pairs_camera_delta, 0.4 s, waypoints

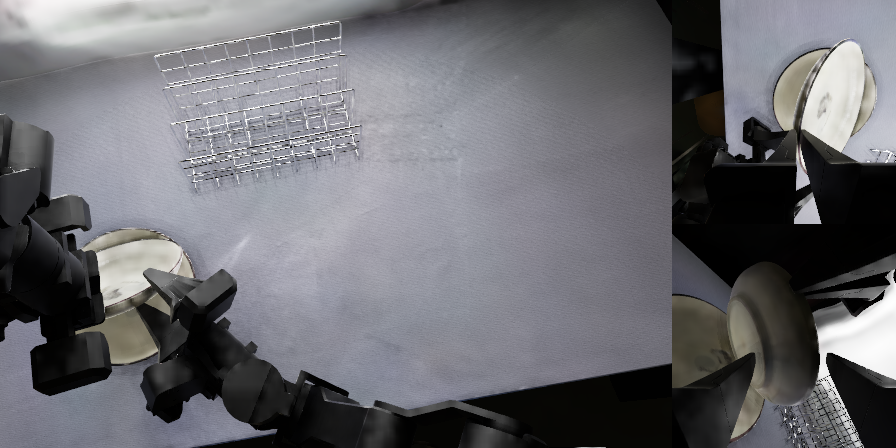R -210 80 663, -76 -61 20, 34 -65 -68, 64. L -254 91 615, 2 42 91, -29 -86 41, 2. Camera 757, 0 -35 -94

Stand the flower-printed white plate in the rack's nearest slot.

R: position x=-1 y=+1 z=+2 rotation rx=+0.0 ry=-0.1 rz=+0.1 grip=-64 | L: position x=+0 y=-1 z=+0 rotation rx=+0.6 ry=-0.2 rz=+0.1 grip=-2
